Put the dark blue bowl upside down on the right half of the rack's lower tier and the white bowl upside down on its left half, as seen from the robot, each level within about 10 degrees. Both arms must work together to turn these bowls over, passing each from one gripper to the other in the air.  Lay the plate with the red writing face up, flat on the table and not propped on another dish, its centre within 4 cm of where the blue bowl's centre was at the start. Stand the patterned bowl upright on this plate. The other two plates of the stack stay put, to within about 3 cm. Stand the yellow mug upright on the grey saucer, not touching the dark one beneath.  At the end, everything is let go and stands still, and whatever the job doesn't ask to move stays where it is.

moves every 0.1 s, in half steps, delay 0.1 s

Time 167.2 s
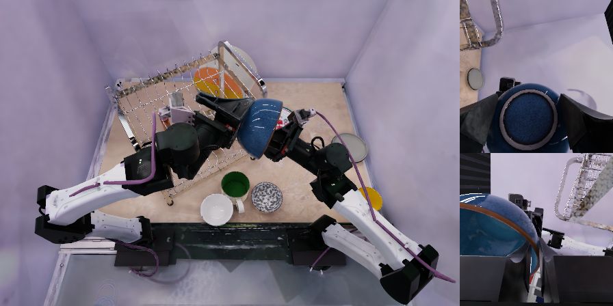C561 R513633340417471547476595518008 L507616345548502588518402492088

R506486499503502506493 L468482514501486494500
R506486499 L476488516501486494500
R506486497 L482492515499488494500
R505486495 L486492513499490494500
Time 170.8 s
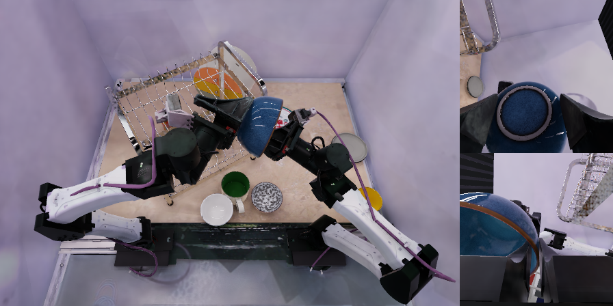C561 R513632340417469547475595519008 L506613344541499591520403490088

L502510502
L502510500
L502510500
L502508500
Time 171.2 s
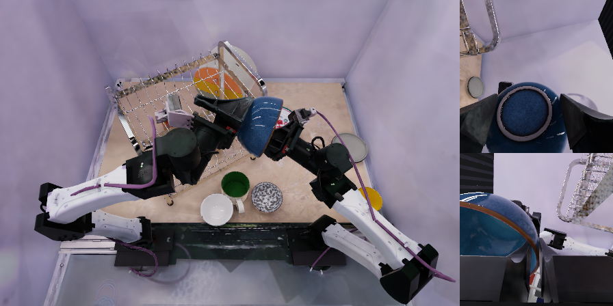C561 R513632340417469547475595519008 L506614344541499591521403490088

L500506500
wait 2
L500504500
L502508500
L502508500
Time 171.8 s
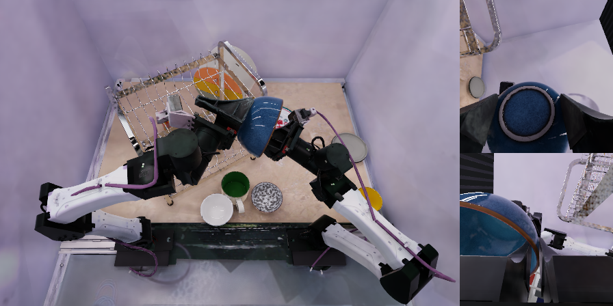C561 R513632340417469547475595519008 L506614344541499591521403490088

L500506500
L502506498498500502460
L502506498498500502460
L502506498498502502460
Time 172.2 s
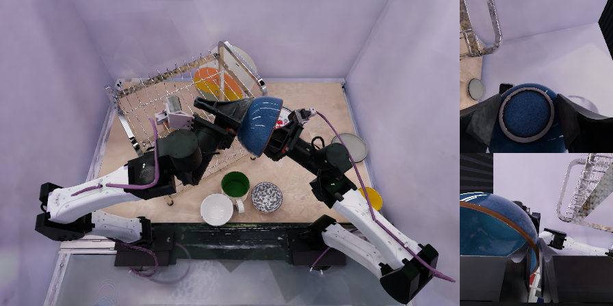C561 R513632340417469547474595519008 L506614345539499592519402491071

L504506497499504504460
L504506497499502504460
L504506497499502504460
L504506497
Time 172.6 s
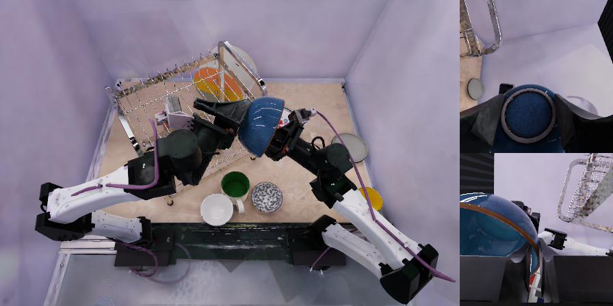C561 R513632340417469547474595518008 L506614345539499592519402491071

L504506497
L504506497
L504506497
L504504497
L504504497
L504502497
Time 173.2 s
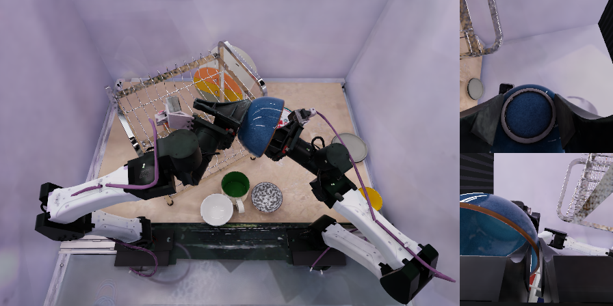C561 R513632340417469547474595518008 L506614345539499592519402491071

L504502497
L504502497
L504502497
L504502497
L504502497
L504502497
L504502497
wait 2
R500498500500502500529
R500500500500502500529
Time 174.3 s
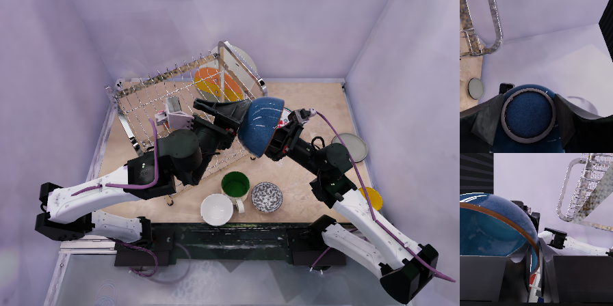C561 R513632340417469547475595518010 L506615345539500592520402491071

R500498502500502500526
L493480505500498488490
R502496502 L491478506500498486490
R502496502 L491478506500498486490
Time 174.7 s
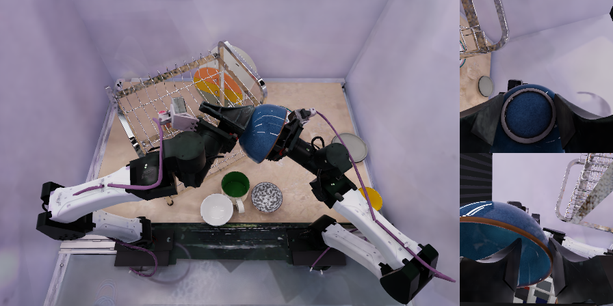C561 R513632340417469547476595519036 L507618344541503591527404491071

R502496502 L491478506500498486490
R519510478496492501500 L490478504500498486490
R533524458491484497500 L490478504502498486490
R532526452491480497500 L490478504502496486490
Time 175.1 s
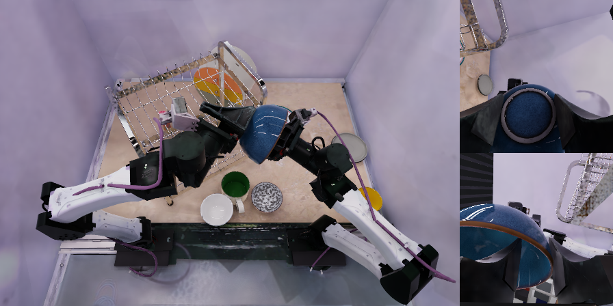C561 R515631339418468547474594520037 L509617342545502589524403490071

R539558455490484488500 L483486509501492494490
R536588461486486478500 L474494515502486500490
R540610463485490470500 L473496519502484502490
R525602469483488473500 L474494517502484500490
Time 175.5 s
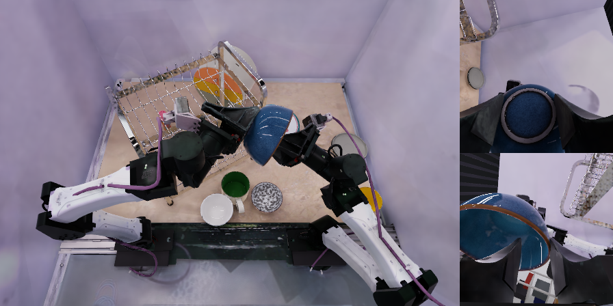C561 R525632334419467549476594525037 L510616342547501588521403490071

R513614480479488461500 L478494514502488498490
R505632495475490450500 L487488504501494494490
R504658510469494438500 L501480494500504488490
R509654505474496433500 L506478489500508488490
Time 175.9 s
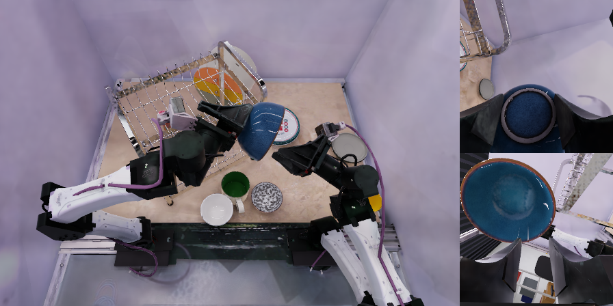C561 R530640332417478552491596526037 L506618345538502592527404491071

R509644492478490433500 L505494495504502499490
R512638486480488432500 L504510501508494511490
R516640487478488435500 L503534508510488525490
R520646486473486436500 L504558511512484536490
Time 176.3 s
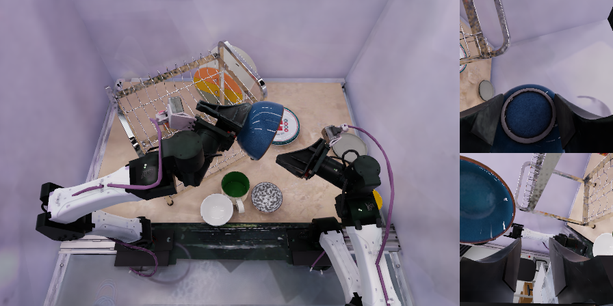C561 R533652334418501557520594527037 L505619346536502593530405490071

R527646483471486436506 L506572511512482543490
R535638478473484438506 L508578511512482545490
R541630468473482440508 L506576513510480547490
R548622463476480441500 L509578515510480547490
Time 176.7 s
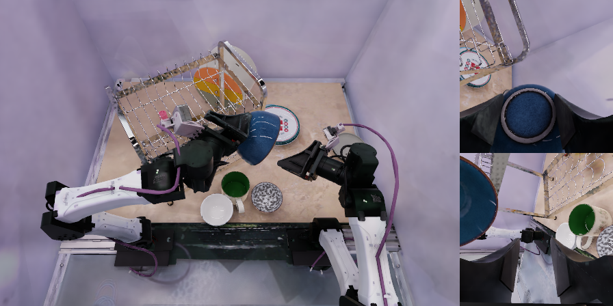C561 R538666336424528558549584523043 L504630347527503596550414489071

R556614458474480444505 L511582516511480549490
R559608455474478446500 L511590514509480551490
R564598450473476448505 L509590515507480554490
R568590446473474450500 L505586515507480554490
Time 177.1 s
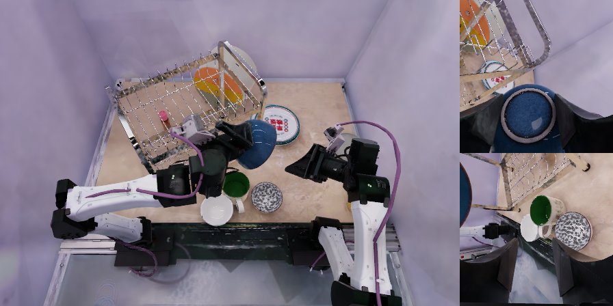C561 R549678337436553556572566520048 L505642350517504598569428491071

R543568444476476466500 L504562510505484540490
R543560442476476470500 L500560510505484538490
R544556439477476472500 L498560513505484540490
R539544446476480478500 L500556510504486536490
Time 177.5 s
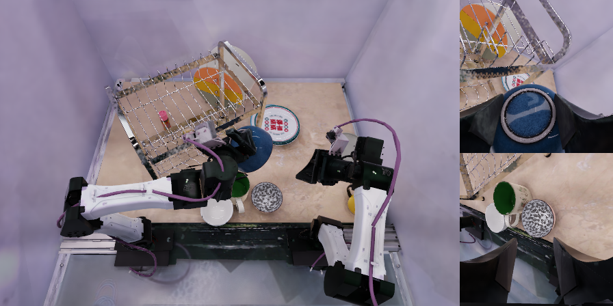C561 R560686336449569552586547521050 L504649352509504599580441495071

R546546447474480478506 L498566513503484540490
R547544445474478478506 L496568515501484542490
R543538446475478482505 L495562515501486538490
R547536445477480482500 L495564515499486543490
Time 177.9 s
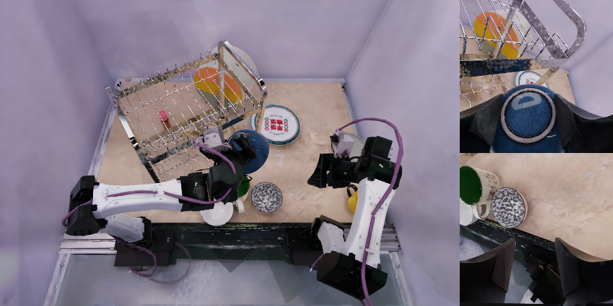C561 R573691334463580548593530521055 L504656353503503600588453499071

R547536445477476482500 L491566520499484543490
R547534445477478484500 L490566522499482543490
R550534447477478484500 L488570524498482545490
R550534447477478486500 L488570524498484545490
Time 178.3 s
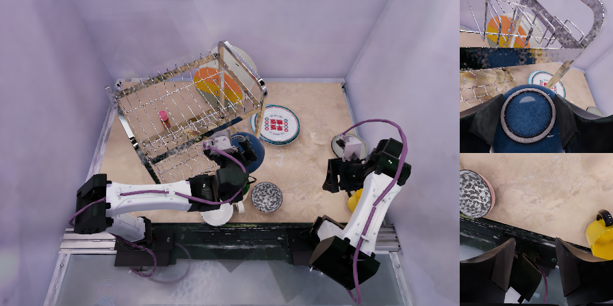C561 R586695331477588542596513524055 L503663356496502600594466504071

R552534448477478486505 L488566524498484545490
R554534450479480485505 L491568528497486543490
R555536456481480487500 L493568532495486543490
R556536462483480487500 L498566535495488541490
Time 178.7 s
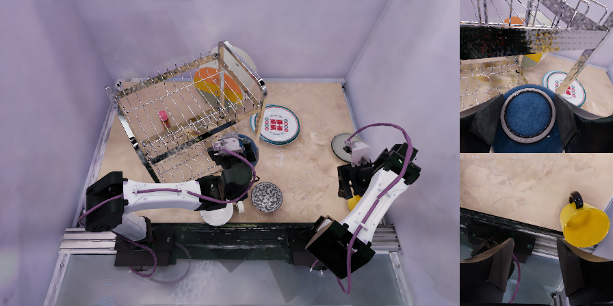C561 R600698327492593536596498527060 L502671360490501599597480511071

R533534468487482496500 L497554529496492535490
R519542470486484502500 L502560532496492533490
R505546471487488508500 L504562536495494529490
R499554472486490513500 L507564539495496529490
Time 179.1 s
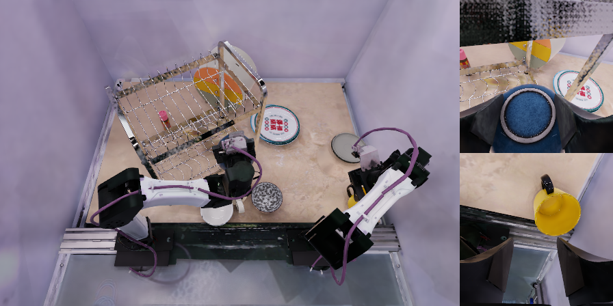C561 R612699325504594533594485530060 L502676364485501599598489515071

R491558471487492517500 L509562537495498527490
R479554475489494520500 L509548527494500523490
R468552477490494524500 L510542521496502521490
R458552479490494526500 L511540516494504521490
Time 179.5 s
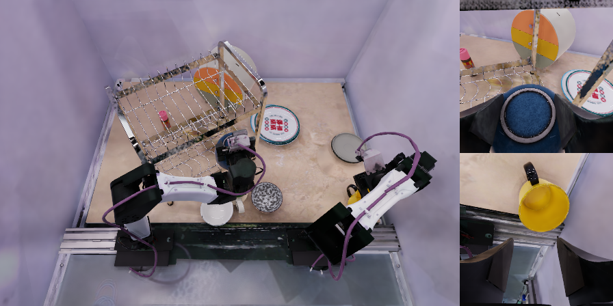C561 R618702323510595531593480531060 L501682369480500598598495520071

R451554478489494530500 L511540516495504519490
R449554476489496532500 L511540514494504521490
R447554477489496532500 L511540514493504519490
R447554477489496532500 L511540514494506521490
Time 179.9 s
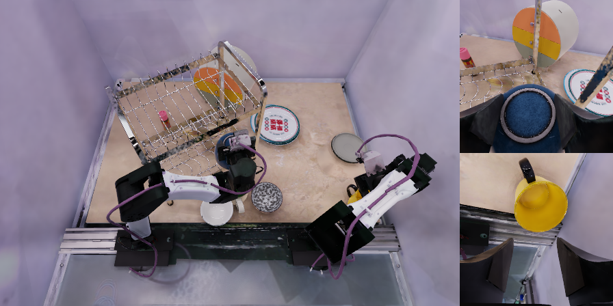C561 R619704322510595529593480531060 L501685370479500598598497521071

R443554477489496532500 L511538514493506519490
R444548479491496532500 L510534512493506519490
R444544479491496532500 L512530508493506517490
R442542482491496532500 L511526506495506517490
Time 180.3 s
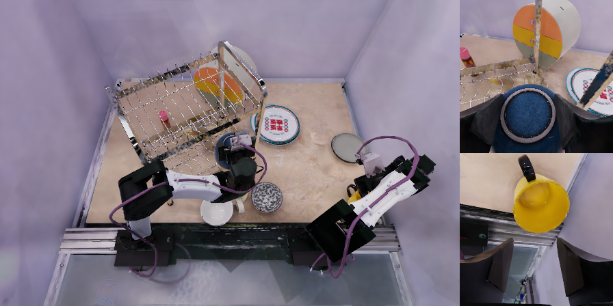C561 R619705322510595528593481532060 L501686372478500598598498522071

R442540482491496532500 L511526506495506517490
R440540482492496534500 L511526506495506517490
R442536484493496532500 L511526504493506517490
R451522486496498525500 L509522505495506515490
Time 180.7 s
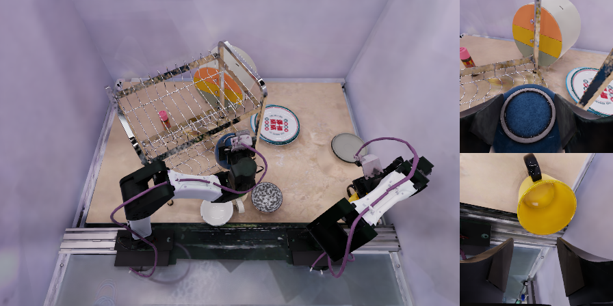C561 R617709321504597526594487533060 L502688372479500598598501521071

R462510490499498518500 L507514503496504511490
R475502494500500512500 L502506502497502507490
R485500496499500506500
R493498497
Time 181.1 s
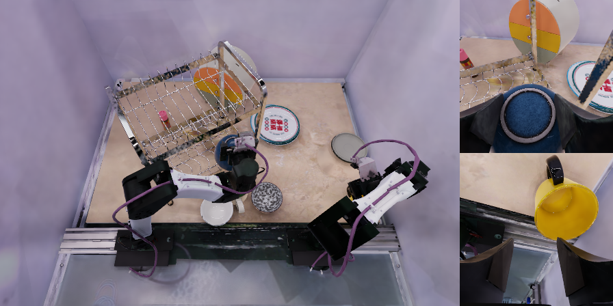C561 R612710320496597525594495534060 L503690372481502598598507518071

R498498498 L500496500
L500494500
R502498502 L500492502
R504498501 L502492502
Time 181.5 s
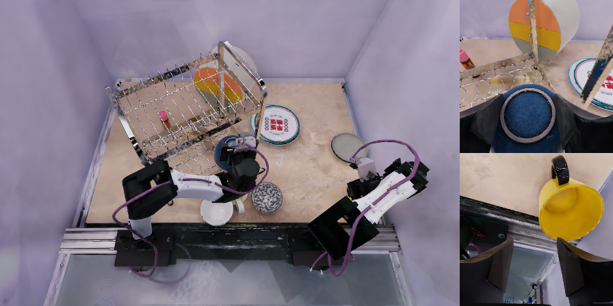C561 R612710319495597525594496534060 L503690372482502598598508518071

R504498501 L502492502
R504498501 L500494500
R504498501
R504500501
R504500501
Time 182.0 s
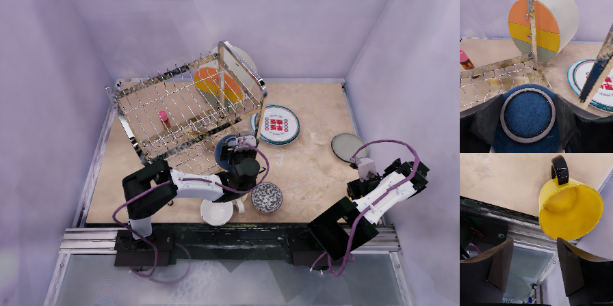C561 R612710319496597525594496533060 L503690372482502598598507518071

R504500501
R518514509503500493500 L495500505502500498490
R529528517505500491500 L492502512504500497490
R529542517505502491500 L487504519506500499490
R525550516503504493500 L484508523508500501490
R519554517 L482520523507502505490
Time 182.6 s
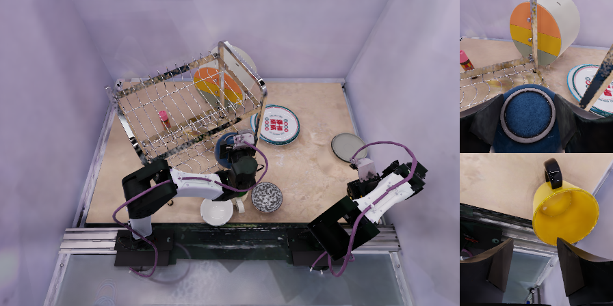C561 R614715321499596527594492533060 L502688375479500598598502521071

R513556518500502498500 L482528523505504507490
R504554513498500502500 L482528523508506509490
R495550507495498505500 L484524525509506507490
R496534503 L479524532507508507490
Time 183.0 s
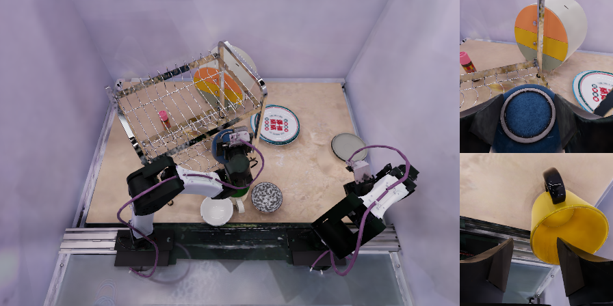C561 R614723322497596526594494533060 L498690379477497597597502524071

R500520500 L477524541505510507490
R504508499 L475528543503510508490
R504506499 L479536544501512506490
R502506498498502500480 L493542532497514507490
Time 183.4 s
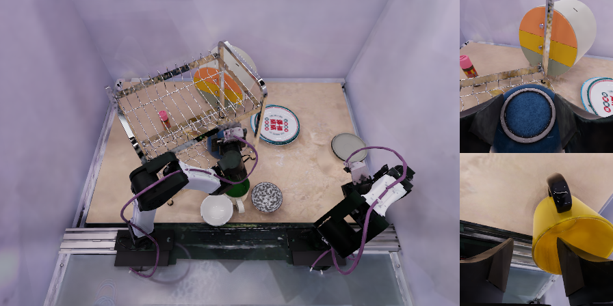C561 R613724323497596526594494534060 L493693385475495597597503525071

R501506496498502500480 L498542525493514505490
R501506496498500500460 L498538523488512502490
R499506496498500500460 L499540518486510502490
R500504498498500500466 L504542513484510501490
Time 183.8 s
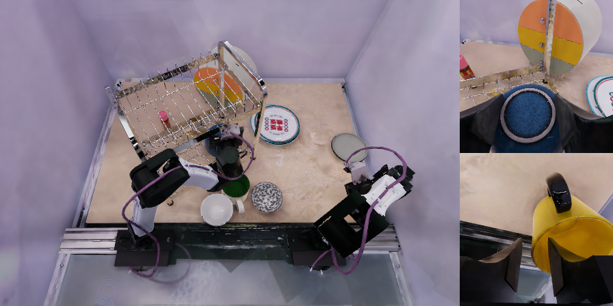C561 R614725323497597525594494533011 L491698389476498597597505524071

R502502498500500500490 L508538511484510499490
R500502498500500500495 L508532509485510496490
R500502498500500500495 L508526509489508494490
R500502500500498500495 L509510507493506493490
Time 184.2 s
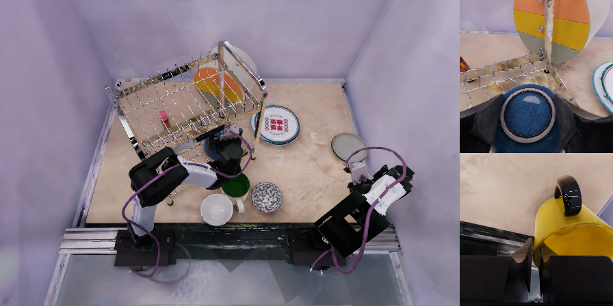C561 R614725323497597525594494533006 L491704391478505597597507521071

L509504503495506497490
R500482500 L506502499496506501490
R498466500 L504502497496506503490
R498458500 L504502497496504503490
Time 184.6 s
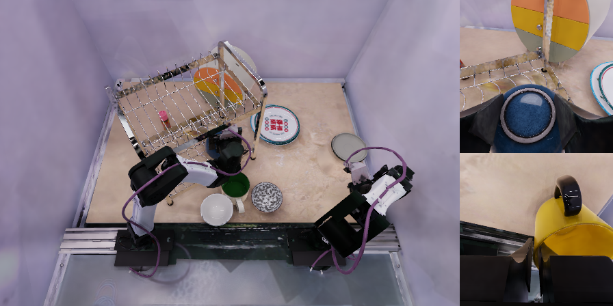C561 R614725323497597525594494533006 L491705392479507597598504521071

R502446502 L504500497496504503517
R509438507 L503500495496504503517
R516436511505500493495 L501500496499504504516
R519440513507500491495
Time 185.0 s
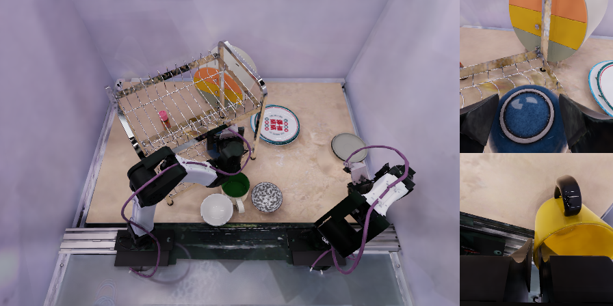C561 R612721321493597523594499533006 L492704392481508598598503519087

R514446512507500493495 L500508498
R514448510505500493495 L497510496
R514446510507500491495 L497508496
R516446511507500491495 L498508498
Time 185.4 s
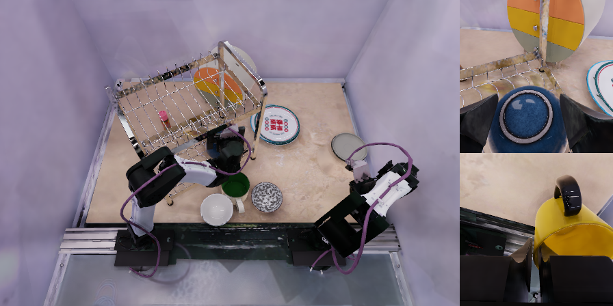C561 R611718321492597522594500533006 L492704392482507598598504518087

R516452511507500491495 L498510498
R516456511507500491495 L496510499
R516462511507500491495 L496512499
R516464511508500490495 L496512499
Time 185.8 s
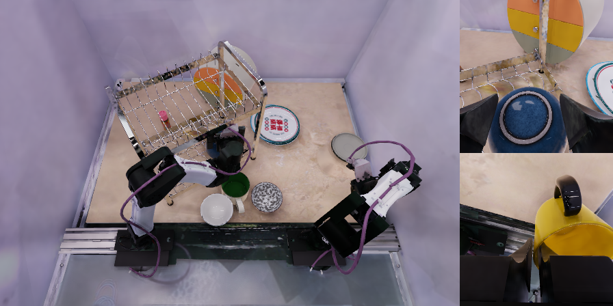C561 R611717321492597522594500533006 L492703392482507598598503518087

R517464513508500490495 L495514497
R517464513508500488495 L495514497
R517466513508500490495 L495514497
R512476510507500491495 L498510498
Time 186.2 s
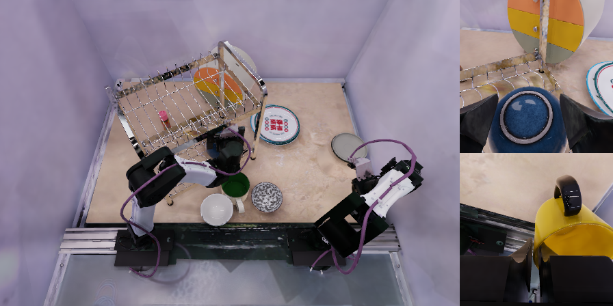C561 R613714322495597524594497533006 L492704392482507598598504518087

R505488503 L498506498
hold
hold
hold
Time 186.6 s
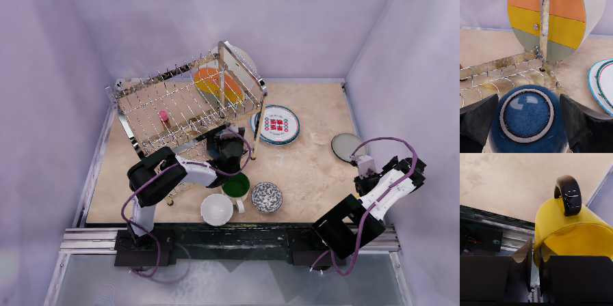C561 R614712323497597525594495533006 L492705392481507598598505518087

hold
hold
R506496525501516506495 L498492488498498500500
R511490549504532510495 L497486474498496500500
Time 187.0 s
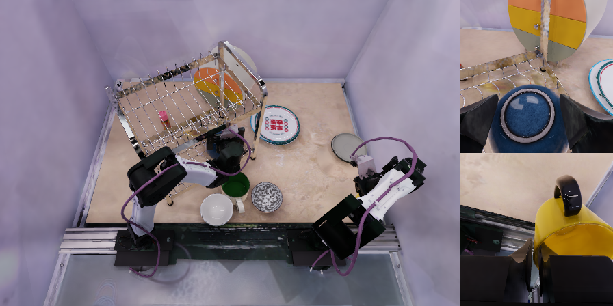C561 R613712323497597525594495532006 L491705391481507598598505519087

R517484576504540510495 L500486464
R522480594505544507495 L503480457
R523482585505540503495 L502478463
R523482585504540501495 L500478464
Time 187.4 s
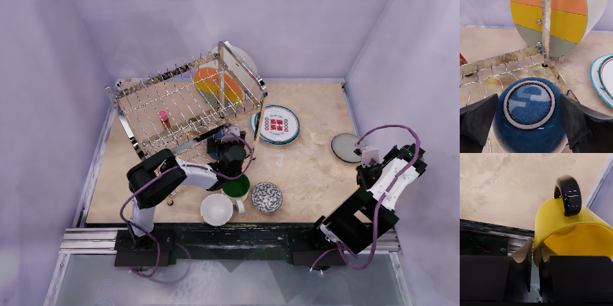C561 R615710334495596526598500518006 L492705386480508598598508520087

R523484585502540500495 L499478462
R521486586500536500495 L499476460501496496500
R522486594502538498495 L504478451500498498500
R523486596502540498495 L506478444498500498500
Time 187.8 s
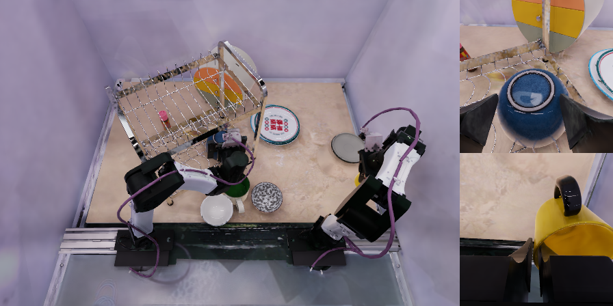C561 R616707346498597526600501504006 L493705381480508598598509520087

R519488588501538496495 L504480444496502499500
R518488592501538496495 L503484438491508497500
R517492595499540496495 L503488435487514496500
R515492589499538496495 L501492435487514496500
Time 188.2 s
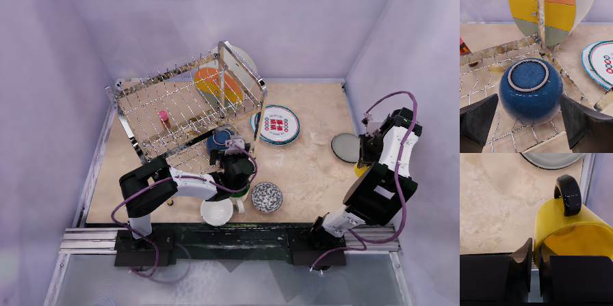C561 R618705359502597525599501489006 L495704372484511598598509515087

R514496591499540496495 L497500434481518493493
R509498588497542496495 L493512434472520493493
R509500584497540496495 L489520439468520493494
R507504586497540496495 L487522439464518492495
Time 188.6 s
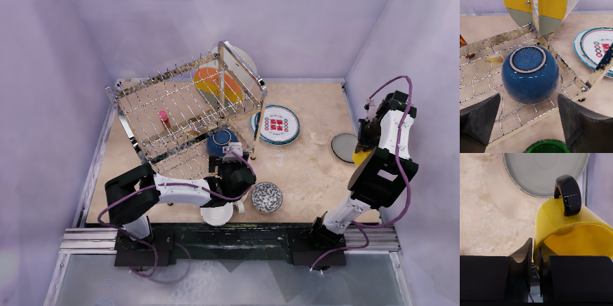C561 R619704374506597525597501474006 L495703363492520598600507506081

R504510582497540496495 L485526436462518492500
R504512581497542496495 L485526436460518491500
R504520582501534494495 L485518436459516489500
R506528582505528493495 L485516436459512489500
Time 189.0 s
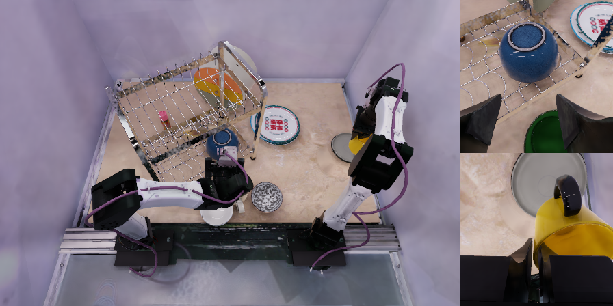C561 R619705388510596525592501460006 L494706355501535594600504498077

R509534584507522491495 L484516434460510491500
R511528565507518491495 L489512447468508493500
R512536547505512491495 L490506441464508490493
R510546525503508493495 L488498431457508487493
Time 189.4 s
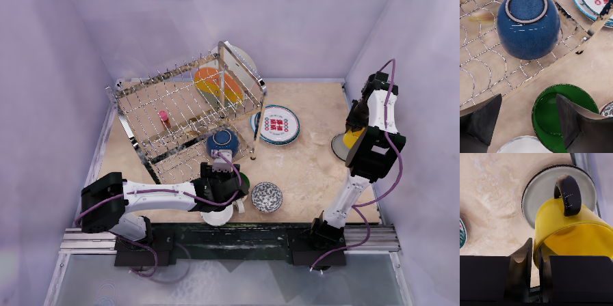C561 R618711396512596524589501454006 L491710348505549587600502493075

R512548512501506492495 L486496419451508484491
R509560505497506494495 L486490411447508485500
R505560495493504495495 L482490410443506486494
R503554493493504495495 L478490406441504488500
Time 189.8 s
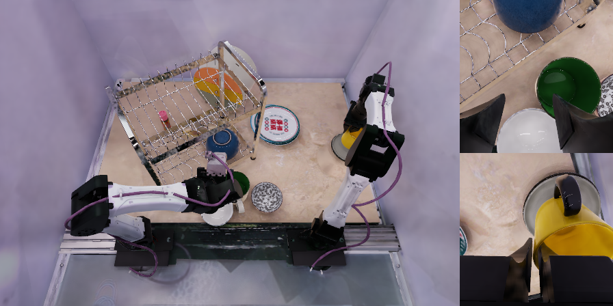C561 R618715397512596525588501453006 L488711338510566574599496490066

R505542495495504495495 L471490404437504489494
R506532497495504495495 L467488402435502489500
R506526501497504494495 L465486403435502489500
R506522501497504494495 L466484409437500491500
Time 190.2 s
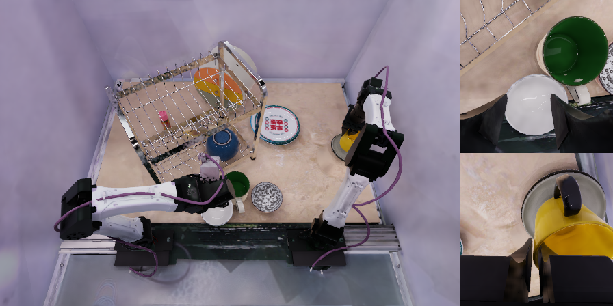C561 R618718397512596524588501452006 L484711325515583554599489489061

R506522499497504494495 L473482430450500493500
R506524497495502495495 L474484442456498491500
R506522497495502495495 L473486452463498488500
R502518498 L477486461469498487500
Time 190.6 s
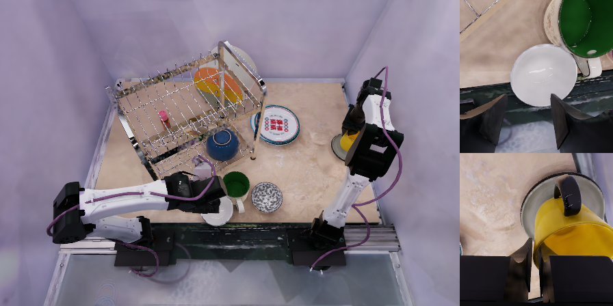C561 R619719397514596523588499452006 L480711318516592536599485493061

R502508498498500498540 L474494470476498492500
R500500500500500498540 L474508476482498499500
R500498498500500500539 L472514480484498503500
R497500496500500502508 L473514484486498502500
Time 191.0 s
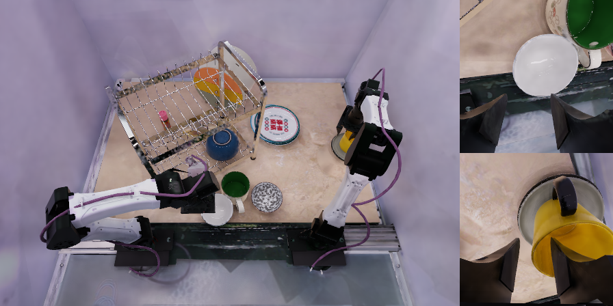C561 R620721397516596522587496451045 L477711316519594530598481496061

R495500495499500504505 L476510488488498500500
R495500495 L478508490490498500500
R495500495 L482506489492500499500
R495500495 L488500488494500499500
